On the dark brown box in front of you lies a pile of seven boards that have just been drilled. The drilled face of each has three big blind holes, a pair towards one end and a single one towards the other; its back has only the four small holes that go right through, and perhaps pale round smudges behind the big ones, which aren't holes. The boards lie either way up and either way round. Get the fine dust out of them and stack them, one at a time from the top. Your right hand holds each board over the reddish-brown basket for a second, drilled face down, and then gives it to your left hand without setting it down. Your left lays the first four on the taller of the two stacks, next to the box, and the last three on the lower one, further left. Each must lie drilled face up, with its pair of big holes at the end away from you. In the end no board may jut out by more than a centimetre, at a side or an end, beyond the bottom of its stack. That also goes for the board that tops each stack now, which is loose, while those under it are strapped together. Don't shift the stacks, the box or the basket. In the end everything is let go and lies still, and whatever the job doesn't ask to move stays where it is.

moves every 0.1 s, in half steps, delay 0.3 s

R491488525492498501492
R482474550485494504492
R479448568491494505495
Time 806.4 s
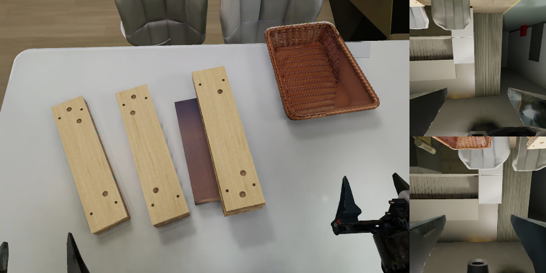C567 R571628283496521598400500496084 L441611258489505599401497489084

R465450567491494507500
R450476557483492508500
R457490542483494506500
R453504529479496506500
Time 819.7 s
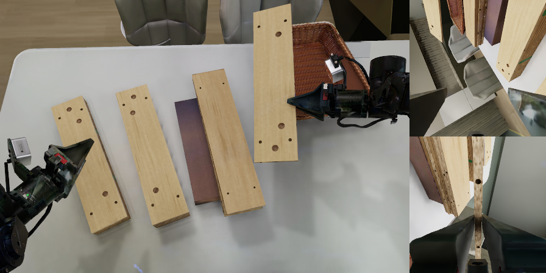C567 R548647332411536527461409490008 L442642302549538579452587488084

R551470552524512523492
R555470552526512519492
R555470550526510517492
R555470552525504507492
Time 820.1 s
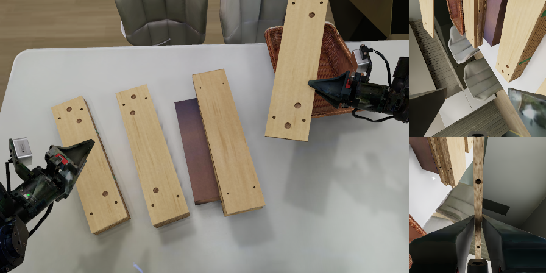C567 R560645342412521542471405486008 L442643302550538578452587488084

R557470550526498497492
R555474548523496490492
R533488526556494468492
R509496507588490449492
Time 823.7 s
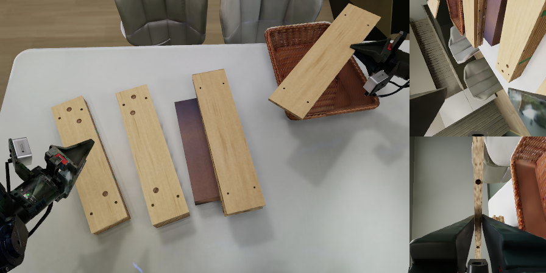C567 R593654374415509553508600495008 L442643302550538578452587488084

R496496496
R498500498
hold
hold
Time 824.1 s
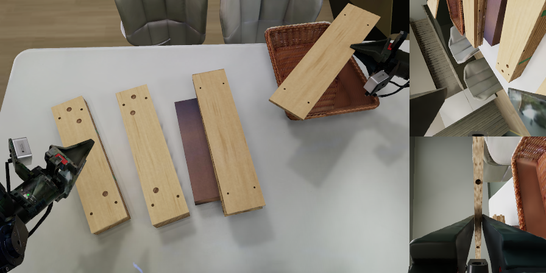C567 R592653374415508552507600495008 L442643302550538578452587488084

hold
hold
hold
hold
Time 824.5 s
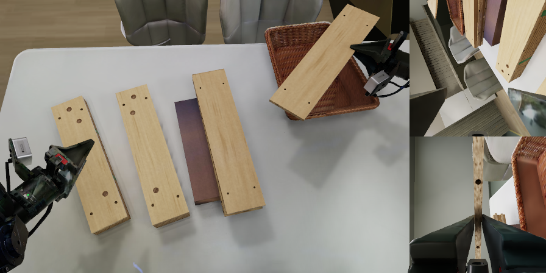C567 R592653373414508551506600495008 L442643302550538578452587488084

hold
hold
hold
hold
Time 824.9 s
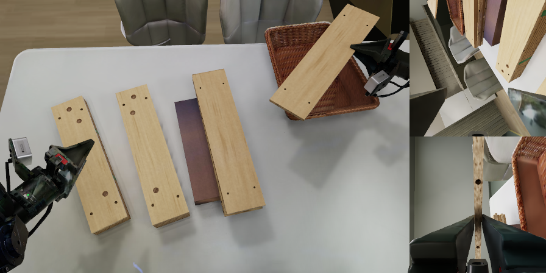C567 R592653373414508551506600495008 L442643302550538578452587488084

hold
hold
hold
hold
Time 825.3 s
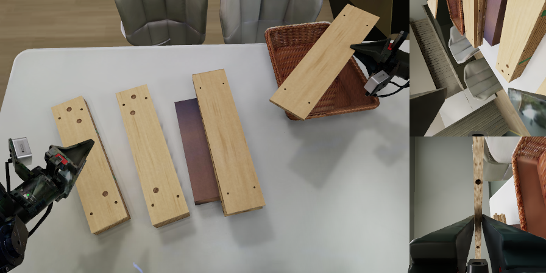C567 R592653373414508551506600495008 L442643302550538578452587488084

hold
hold
R473494487492506497492 L520490504503502506460
R446488476487512491492 L537482510507506513460
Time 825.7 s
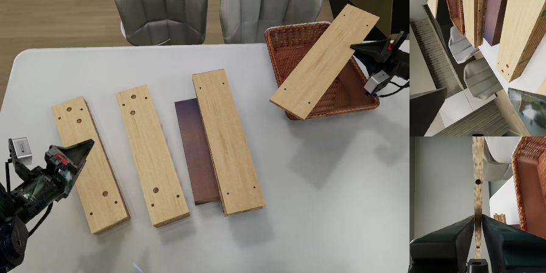C567 R592653373414508551506600495008 L442643302550538578452587488084

R430474476486514484492 L551476514508508517463
R452470493496510485492 L533488508505504513483
R459480488493512487492 L529490507503504512493
R452490479488518485492 L535488508502504514500
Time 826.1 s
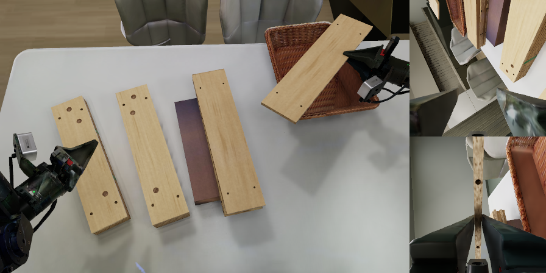C567 R586654369416514553507599486008 L447640303550538578448585492047

R444480476484520484492 L549480511506508517500
R455476491491512487492 L533486510505504513500
R455480489491512489492 L529486509505504513500
R454486481485516486492 L535484512504504515500
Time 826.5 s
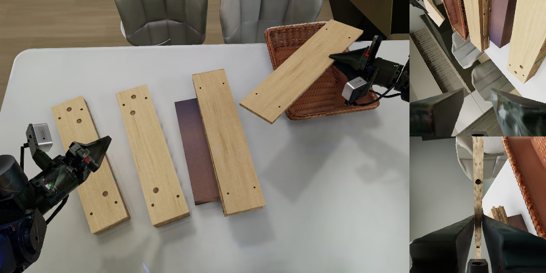C567 R576651364421525557514596477008 L454637305550539577441581498035

R446478476484520484492 L547478515508508517500
R455476487491512489492 L531486509505504511500
R455482485491512489492 L510496503515514530500
R454484479487518487492 L498502502525524549500
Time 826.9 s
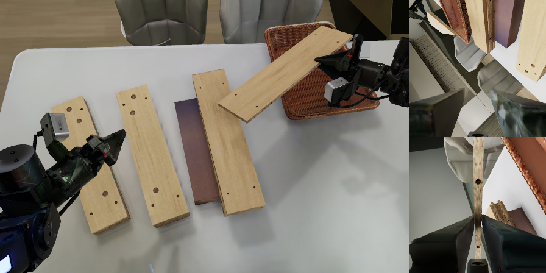C567 R565649360428536559519592467008 L461634307550540577434575504035

R448478476484522484492 L500502500534534562500
R455478487491512489492 L500502500523526547500
R457482485489514491492 L500502500525528547500
R456484479487518487492 L500500500528532553500
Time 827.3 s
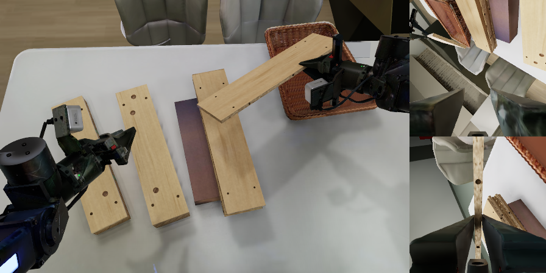C567 R555646355435547560523587457008 L464633308551542575422559520035

R448476476486520484492 L500500498534538562500
R455476485491512491492 L500500498523528545500
R462480484491514491492 L500504498525530545500
R456480481487518487492 L502504498529534551500
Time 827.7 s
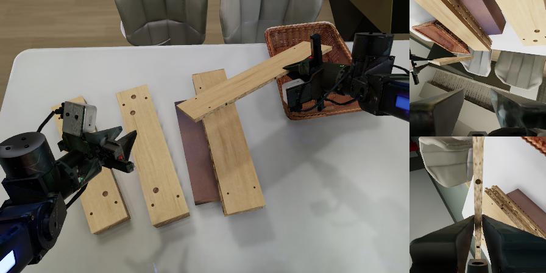C567 R544644351443557559526581447008 L464633308552545573414527544035

R446474478488520485492 L502502498534540560500
R454476483493514491492 L502502498524530543500
R461476486493516489492 L500502498524532543500
R457472485491518487492 L500502498527536549500
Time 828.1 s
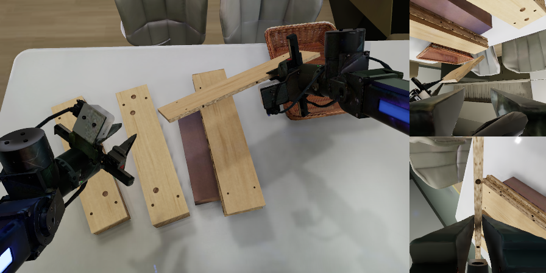C567 R534642346451567556528573437008 L464633308552548571422492562035

R446466482490520485492 L502502496532542556500
R455472487493514491492 L502504496522530541500
R488482499500510496492 L527498513513520526500
R509486509504508496492 L551496528508514517500
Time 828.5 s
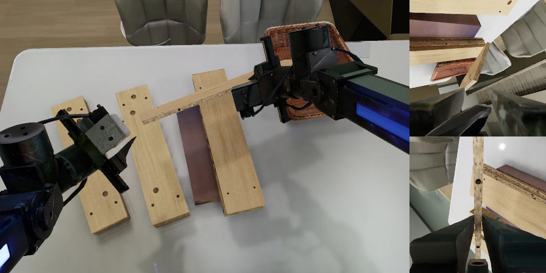C567 R524640341460576552529564429008 L464633309552551568445459573035

R514484516508508497492 L569494536506512515500
R512482515508506499492 L546498523503506508500
R503482512508502501492 L544498525501506508500
R503482512508502501492 L551496532503506510500
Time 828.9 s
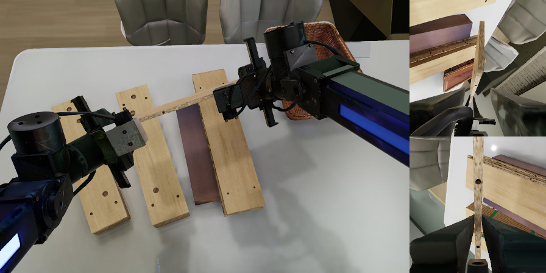C567 R520640338464579549528560425008 L470631312552553567464443574035

R503484512508502501492 L567494535505510513500
R503488510506502499492 L546500521503506508500
R503494506 L530518523
L521530530
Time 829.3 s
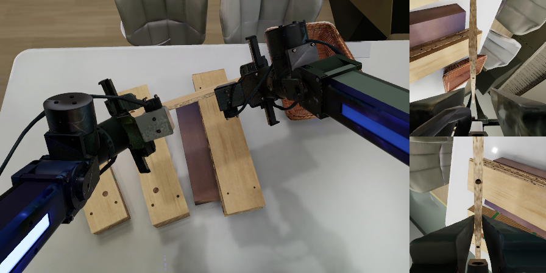C567 R520639339465578551527561426008 L479630318552554566473437573035

L525528531
L516514518
L514510516
L514514516
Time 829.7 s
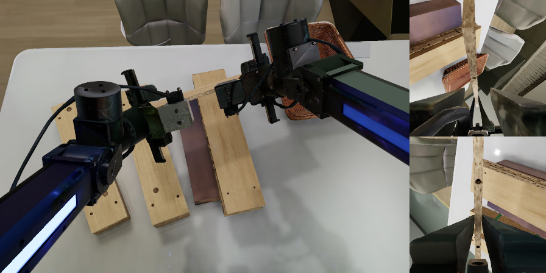C567 R520638340465578553527562426008 L485633324552555566477435573035

L514516516
L513514511
L511510511
L509510511
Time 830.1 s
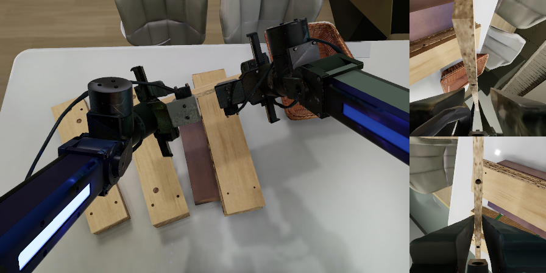C567 R520638340465578553527562427008 L488636327552555566477435573035

L509510511
L511510509
L510508505
L504504502
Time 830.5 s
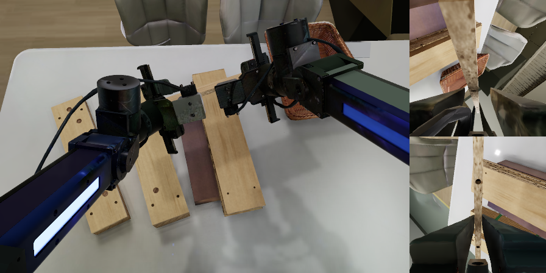C567 R520638340465578553527562427008 L490637329552555566477435573035

hold
hold
L502504498
L502504498
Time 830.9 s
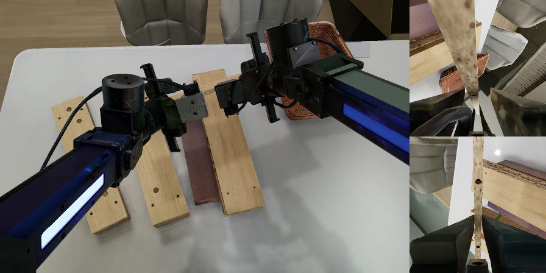C567 R520638340465578553527562427008 L491638330552555566477435573035

hold
hold
hold
hold
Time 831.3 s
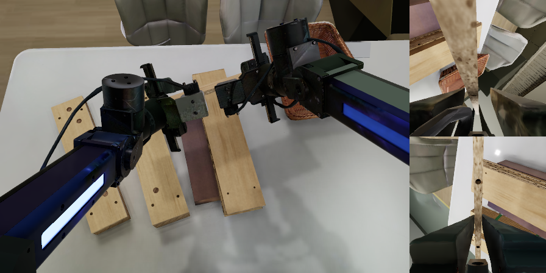C567 R520638340465578553527562427008 L491638330552555566476436573035

L500502500498500500466
L500500500498500500466
L500500500500500500479
L498500500502500502493
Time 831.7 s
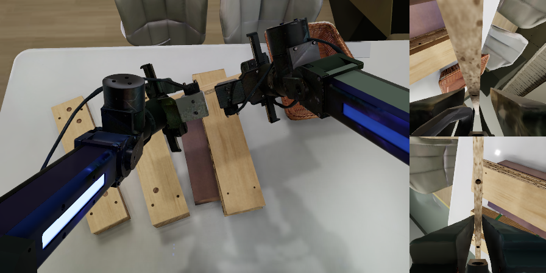C567 R520638340465578553527562427008 L491638330552555565476436573028

L500498502502502502493
L500498502502502502493
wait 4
R498502498500500500540
R498502498500500500540
R498502498498500500540
R500508496496500500540 L502490502
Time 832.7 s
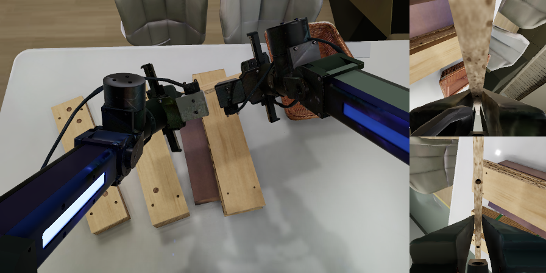C567 R520637340465577553527563427012 L491639330552556565476437574008

R501510494496500500526 L504488504
R500510496498500500512 L504490502
R500508496 L502492500
R500504498 L502494500
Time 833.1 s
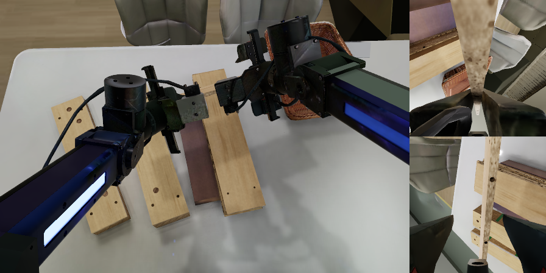C567 R520636340465577554527563427074 L491640330551557564477437574008

hold
R505490490
R512476483
R521454470 L486512497
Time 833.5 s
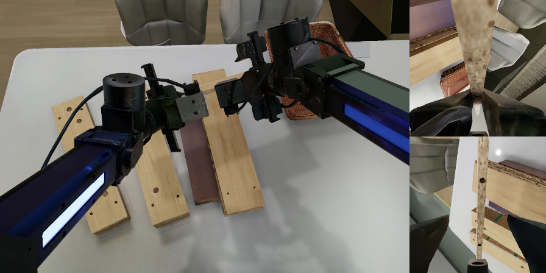C567 R520637340465577553527563427075 L491639330552556565477436573008

R528440463 L472522495
R523458470 L474520497
R524460468491506505500 L472510479496494496493
R526456461483512510500 L468500458493490487493
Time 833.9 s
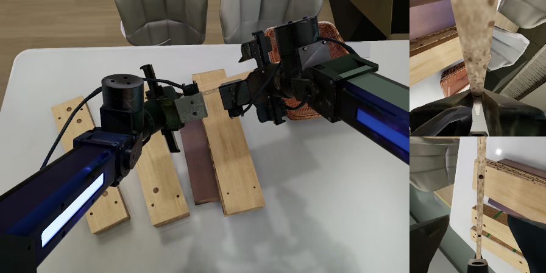C567 R522632336465577554527563427075 L490639330553555565476437574008

R524456464485512510500 L472496463493490487493
R512474481471534525500 L466486462495488487493
R505494490456556539500 L465482450494486485493
R505500494453558541500 L467484452493488487493
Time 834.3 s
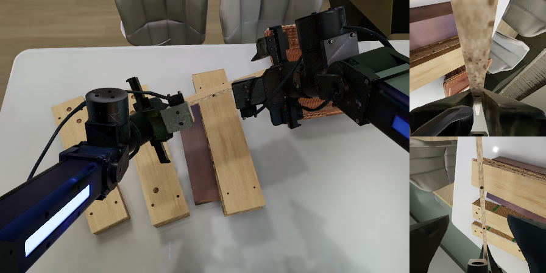C567 R527623330464578551522560423075 L484642325552555565471440574008

R505502494445568544500 L482490478478466459493
R502500496434582549500 L494498495463442432493
R503500494426594552500 L500500500453428410493
R503500492422598550500 L498498504452424404493
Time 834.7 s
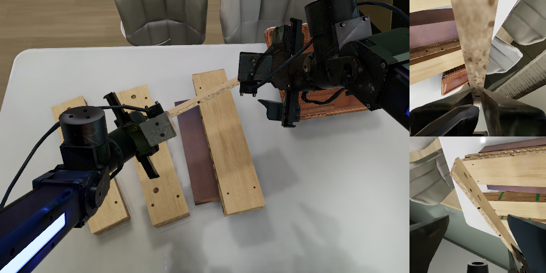C567 R527621329461582543486541410075 L478639317551554568457447574008

R483522488442570534500 L497494506459434413493
R461544486464542518500 L495496508466442422493
R447554486477522510500 L497498506469448430493
R446554494483518506500 L497500506471450433493
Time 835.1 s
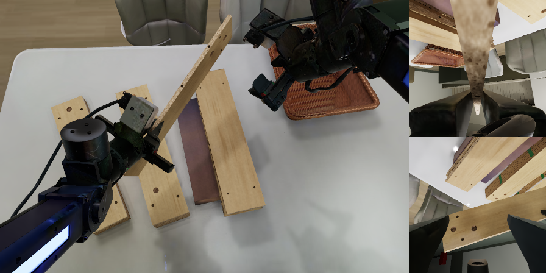C567 R527622329456585530434492425075 L478639316548548574416500555008

R450552497485518506500 L495498506473452433493
R452554497485518504500 L493496505475452431493
R452554497485518504500 L481520494483464452493
R452556499487518505500 L469544485491476471493
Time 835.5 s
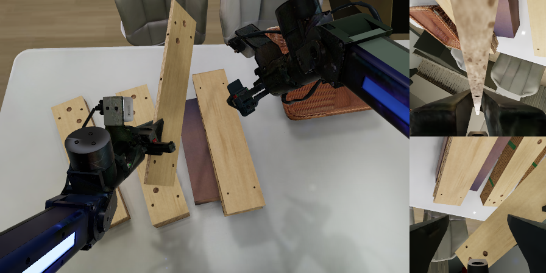C567 R518632326455586522424475440075 L478639316544543579415548521008

R452554499487516505500 L462560476496484483493
R452554499486516502500 L462556476498486486493
R450554499486518502500 L464550478502488486493
R450552499486518502500 L466548478502488486493
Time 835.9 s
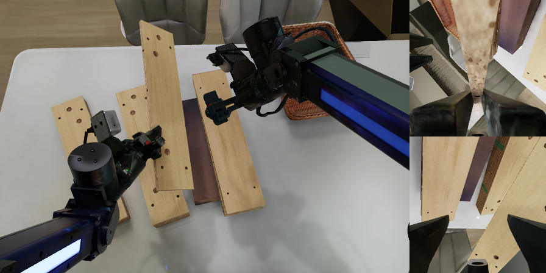C567 R506644324453587516420466451075 L475647312540541582432573497008

R452552499485518504500 L466554476502486486493
R458552501486518502500 L468552476502486486493
R464546502486518502500 L470546481501488488493
R474538501486516502500 L475536487501490488493
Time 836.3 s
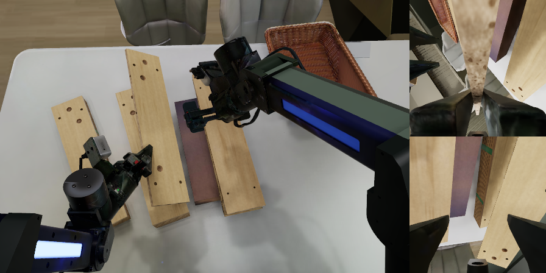C567 R498654322453587511417460462075 L470657307539539583439579491008

R486532502488516503500 L483528492501490490493
R491528505490514501500 L488526495501490490493
R493522505492512501500 L488520497503492494493
R497518506496506500500 L490516501502494498493
